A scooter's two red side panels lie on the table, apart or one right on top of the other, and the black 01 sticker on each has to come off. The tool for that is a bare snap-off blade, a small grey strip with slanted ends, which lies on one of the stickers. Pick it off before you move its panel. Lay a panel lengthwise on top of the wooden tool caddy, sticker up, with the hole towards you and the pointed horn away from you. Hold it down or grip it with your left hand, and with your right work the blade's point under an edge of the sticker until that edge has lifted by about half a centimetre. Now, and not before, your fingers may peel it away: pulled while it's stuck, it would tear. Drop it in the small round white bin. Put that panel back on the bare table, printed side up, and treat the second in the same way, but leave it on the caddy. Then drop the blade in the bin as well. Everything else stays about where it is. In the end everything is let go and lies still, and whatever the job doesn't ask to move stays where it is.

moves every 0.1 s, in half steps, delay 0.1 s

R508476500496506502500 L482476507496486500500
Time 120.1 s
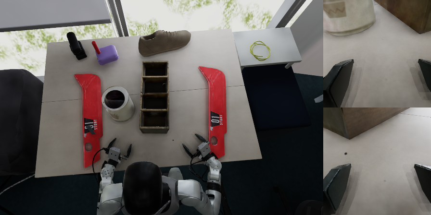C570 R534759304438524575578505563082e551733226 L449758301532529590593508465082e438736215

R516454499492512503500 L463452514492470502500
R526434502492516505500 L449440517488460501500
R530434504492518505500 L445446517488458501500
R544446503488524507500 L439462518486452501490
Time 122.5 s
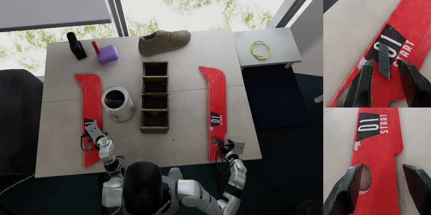C570 R577752302487552584595530496052e561721225 L408749314437554556574519565029e447742258

hold
hold
hold
hold
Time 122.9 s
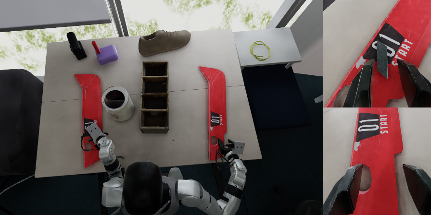C570 R577752302487552584595530496052e561721225 L409749314438555556574519564029e447743258

hold
R494514502 L494514500500502500500
R490526501502500500500 L488528499
R490534501 L488532501500504500500
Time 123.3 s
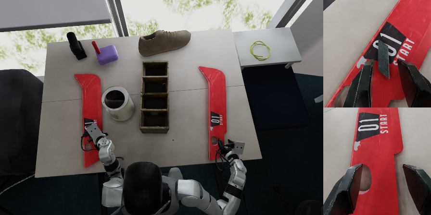C570 R576752303487552584595530496052e561722225 L408751314437555555574520564029e447743257

R492536500 L492528503
R496530504 L494522506
R496528504 L498518506
R498528504 L498512504
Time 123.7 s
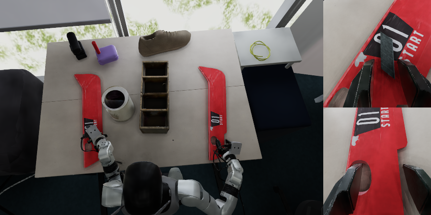C570 R575757303487551585595530497052e560724226 L406756314438555556575520564029e446744253

R496528502 L498508502
R496520502 L498506500
R496514500 L498504498
R498508498 L498504498
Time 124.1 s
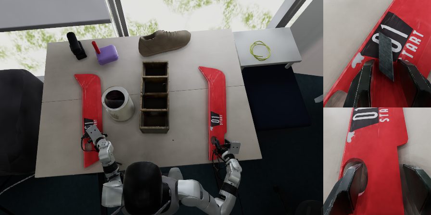C570 R575760304487551585595530496052e559726227 L406757314438554557575519564029e445744252

R498508498 L498504498
R498508498498500498460 L498504498498502500471
R498508498498500498460 L500504498498502500471
R500508498498500498460 L496502494498498502485
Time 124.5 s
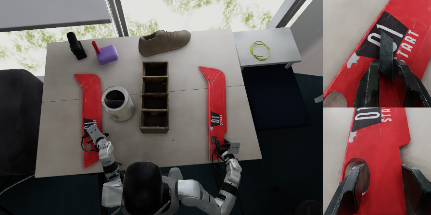C570 R574760304486550585595530498045e559726227 L406757315439554558576518562016e445744252

R500506498498500498460 L498502496498498500485
R500506498498500500460 L498502496498498500485
R500488498500500500490 L498482496
R498470500502500500490 L498460496
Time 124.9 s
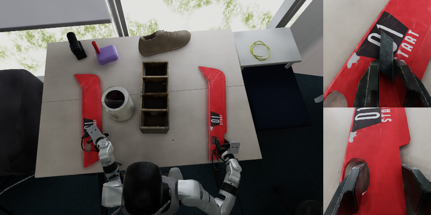C570 R574760304486550585595530498045e559726226 L406757315439555558576519562016e445744253

R498450504504500500490 L498444498
R500436508508500500490 L502434506
R499448510510500501490 L506458506
R499466510510500501490 L505476508
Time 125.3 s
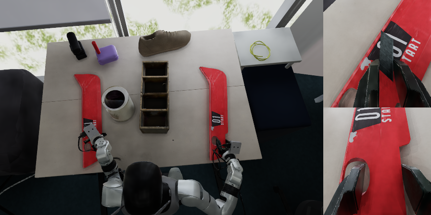C570 R575755303488552584596529496045e560724225 L405750313438556555574521563016e444742257

R500478508508500500490 L503488508
R500482508506500500490 L505488512506504500490
R500482508506500500490 L505488512506504500490
R500484506506498500490 L505488512508504500490
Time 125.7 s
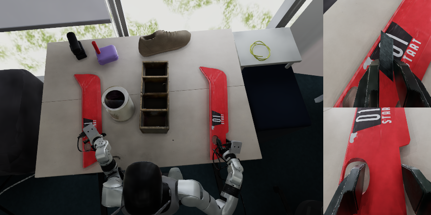C570 R575754304488551585596529496044e560724225 L405749312438556554574521563016e444742258

R500484506506498500490 L505490510506504500490
R498488506506498500490 L503492508
R500492504 L502498504
R498496502
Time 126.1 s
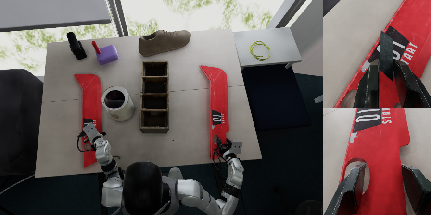C570 R575752304488550586596529497044e560723225 L405748314438555556575520563016e444742258

hold
hold
hold
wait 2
R471470516506498500490
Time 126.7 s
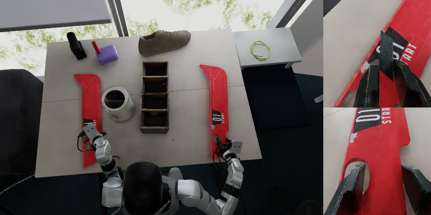C570 R575752305487549586596529497044e560724225 L405748314438554557575520563016e444742258

R440438534512498501490
R415416545516496503490
R409418544516494503460
R410436536508494502476
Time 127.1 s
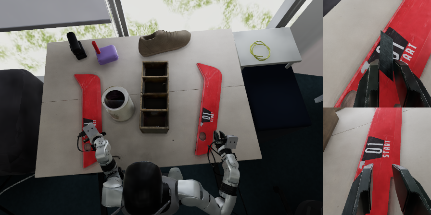C570 R565739312486539591596529502014e560725228 L405748314438555557575520563016e444742258

R406444532506496502500
R500500500500500500500
R500500500500500500500
R516508499496506496500
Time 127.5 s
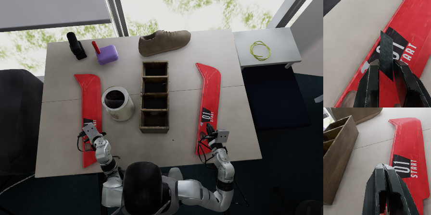C570 R555730316483532593595531507000e560727233 L405748314438555557575520563016e444742258

R490494505
R496514498494500500500
R500516498494500500500
R500516498494500500500
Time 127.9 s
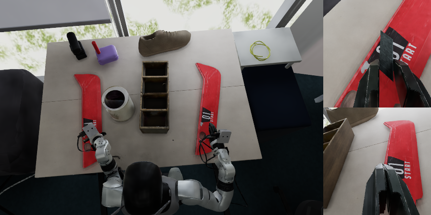C570 R556728317485530594595530505000e560728233 L405748314438555557575520563016e444742258

R500516498494500500500
R500514498494500500500
R500510498
R502506498
hold
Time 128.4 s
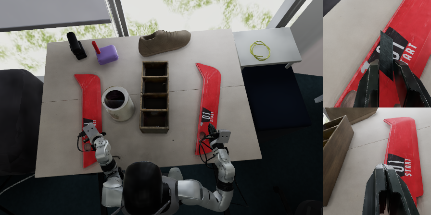C570 R556730317485532593595530505000e560728233 L405748314438555557575520563016e444742258

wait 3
R511532481488510493531
R522564461477522489531
R525582453471526486540
R523580457475522486528
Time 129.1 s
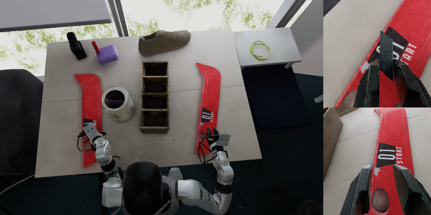C570 R559737312494542591596527494032e558729229 L405748314438555557575520563016e444742258

R514576475485514491516
R507568488494506494500
R500538500
R500518500
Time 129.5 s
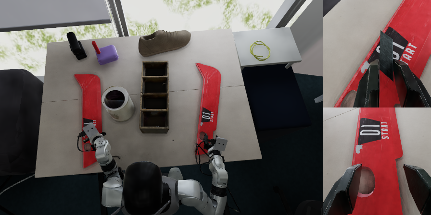C570 R561750307504550586596521484054e554731225 L405748314438555557575520563016e444742258

hold
hold
hold
hold
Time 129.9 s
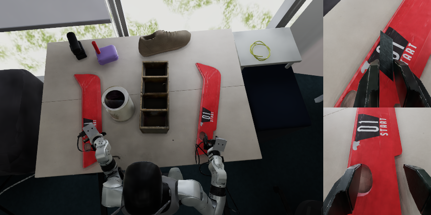C570 R561752308504550586597520484054e553731225 L405748314438555557575520563016e444742258

R498516506500500502500
R497532510500500504500
R499538512
R499534510
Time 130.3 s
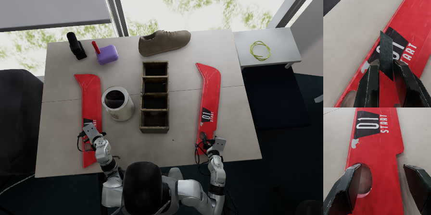C570 R561755308503550586596522484054e552732225 L405748314438555557575520563016e444742258

R497528510
R495526510
R498516508
R500506506
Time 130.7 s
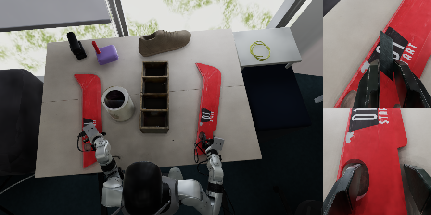C570 R560760310503551586596522484054e551734226 L405748314438555557575520563016e444742258

hold
hold
R500502500500500500460
R500502500500500500460
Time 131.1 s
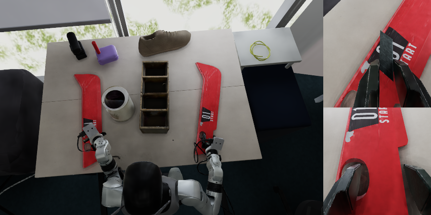C570 R560760310502550587596522484050e551734227 L405748314438555557575520563016e444742258

R500502500500500500460
R500502500500500500460
R500502500500500500460
R500490500
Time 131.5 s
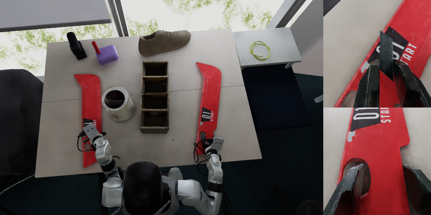C570 R560760310502550587596523485047e551734227 L405748314438555557575520563016e444742258

R500480500
R500460504504500500490
R502444508510500499490
R499450510512500499490
R495462510512498501490
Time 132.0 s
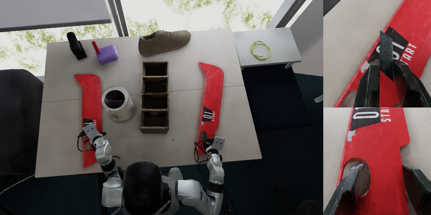C570 R561757310504551586596521483046e552733227 L405748314439555557575520563016e444742258

R496478508508498502490
R498480506508498502490
R498480508508498502490
R498480508508498500490
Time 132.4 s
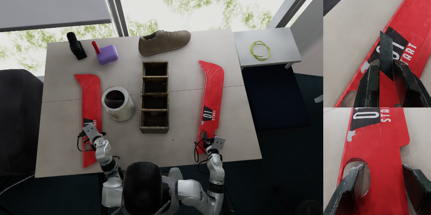C570 R561756310504550587596521483046e552733227 L405748314439555557575520563016e444742258

R498484508506498500490
R498488506
R500494502
R500498502
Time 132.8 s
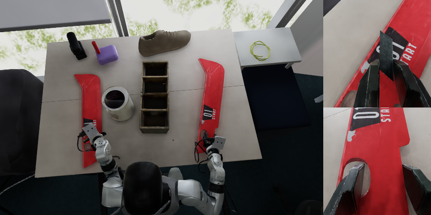C570 R560754311503548588596522485046e552733227 L405748314439555557575520563016e444742258

R500498500
hold
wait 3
R492492502
R484484505
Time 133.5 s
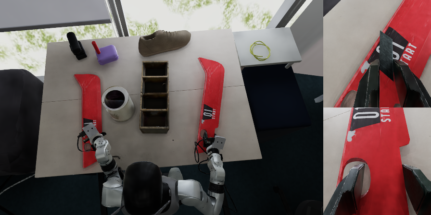C570 R560753311503547588596522485046e552733227 L405748314439555557575520563016e444742258

R471468510502500500490
R463458512504498500490
R453446515504496498490
R447440517504494498490
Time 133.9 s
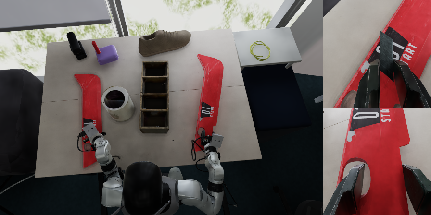C570 R556747313504546589596522485046e553734230 L405748314439555557575520563016e444742258

R439436518504490496490
R437438516502490496490
R431448514498490496490
R427458514498490498490
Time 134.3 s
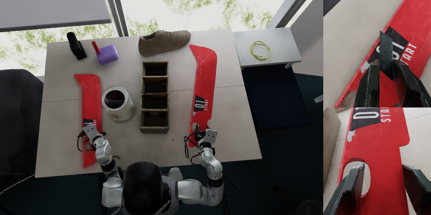C570 R546734317502541591598519490046e555734240 L405748314439555557575520563016e444742258

R415478513494486498490
R413486513494488498490
R409496512492490498490
R407504512492490496490
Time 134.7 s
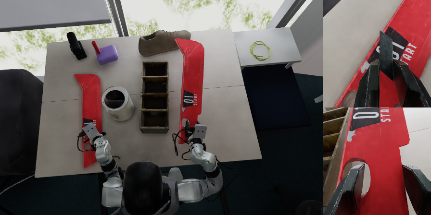C570 R533727320497540591598517496046e556733253 L405748314439555557575520563016e444742258

R405514512490490493490e469496572
R403518512490490493490e462496568
R409518514493492492490
R409516516495494492490
